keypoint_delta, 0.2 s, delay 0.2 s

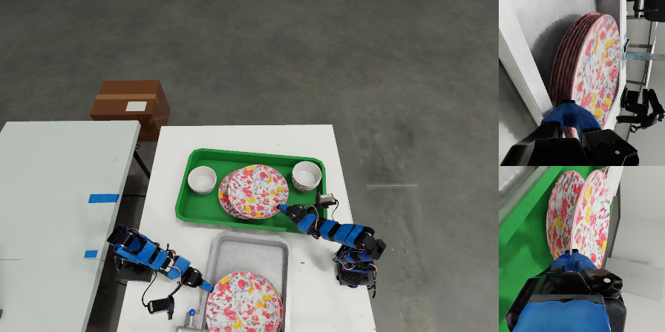R 95 829 359, -69 40 60, -30 -92 26, 2. L -120 859 113, 79 49 -37, 44 -87 -21, 0. Camera 934, -1 85 53, 100 1 0

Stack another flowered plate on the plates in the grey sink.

R500500500499496501501505499 L486476506508489496484529507
